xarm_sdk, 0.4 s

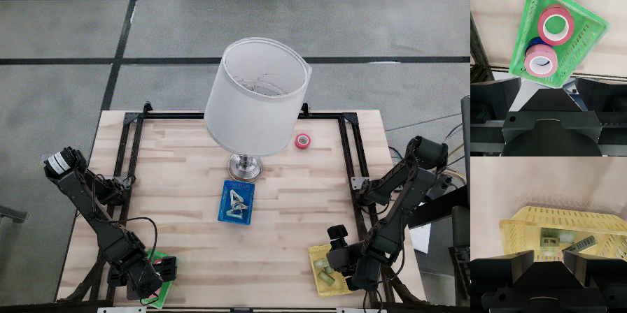R -220 -297 58, -8 37 -92, -97 -25 -1, 35. L -286 277 114, -33 -3 -94, 10 -99 -1, 78. Camera -311 9 1052, 42 1 -91, 1 -100 -1
right.set_servo_cartesian([-219.8, -297.1, 57.9, -179.1, 22.4, -75.4])
right.set_gripper_position(373)
left.set_servo_cartesian([-285.8, 277.4, 114.0, -179.6, 19.2, 5.9])
left.set_gripper_position(840)

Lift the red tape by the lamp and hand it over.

right.set_servo_cartesian([-219.6, -297.3, 82.3, -179.2, 23.0, -75.4])
right.set_gripper_position(413)
left.set_servo_cartesian([-285.8, 277.4, 113.9, -179.6, 19.1, 6.0])
left.set_gripper_position(845)
